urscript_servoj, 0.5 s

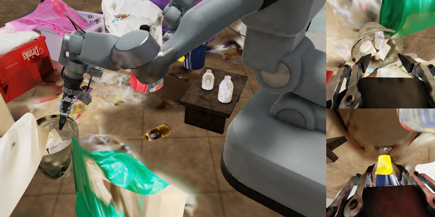R joints 27 81 -127 63 54 -32 -36, 527 -280 139, 4 -38 -92, 100 7 1, 49. L joints 15 -38 30 -68 55 -25 75, 532 525 215, 11 41 -90, -72 66 22, 76. Camera -255 994 928, 46 -65 -61, -81 -58 0
servoj([0.4676, 1.4064, -2.2087, 1.1018, 0.9428, -0.5645, -0.6241]) # right
rq_move(131) # right
servoj([0.2568, -0.6673, 0.5283, -1.1938, 0.9556, -0.4307, 1.3107]) # left
rq_move(65) # left

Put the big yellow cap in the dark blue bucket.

servoj([0.6097, 1.4137, -2.4090, 1.0662, 0.7995, -0.5527, -0.7862]) # right
rq_move(239) # right
rq_move(64) # left
